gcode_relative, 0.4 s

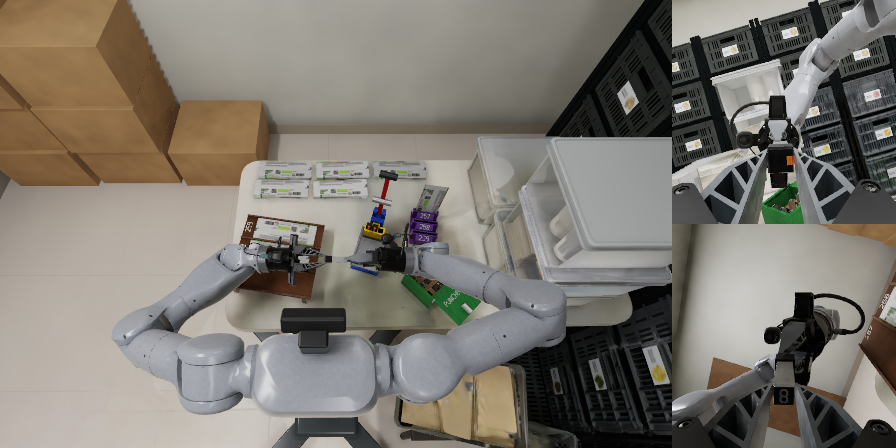R 309 -75 275, -1 100 7, 26 7 -96, 14. L 308 -7 275, -8 -97 21, -97 2 -26, 18. Camera -91 -32 1212, 48 -1 -88, -1 -100 1

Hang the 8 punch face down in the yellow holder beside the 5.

T1 G91 G1 X0.0 Y0.0 Z0.0 A0.0 B0.0 C0.0 S24.5
T2 G91 G1 X-0.2 Y-0.1 Z-0.3 A0.0 B0.0 C0.0 S0.0
